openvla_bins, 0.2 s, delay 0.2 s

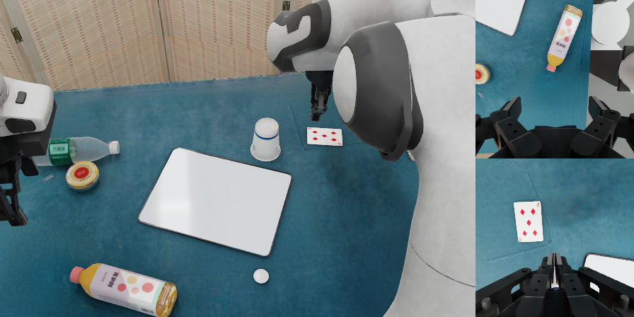R 173 -101 1042, -1 64 76, -11 76 -64, 3. L -316 55 699, 1 66 75, 10 75 -66, 85. Camera 875, 0 -63 -77

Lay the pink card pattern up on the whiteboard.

132 129 137 128 128 128 168 146 126 139 122 125 113 234
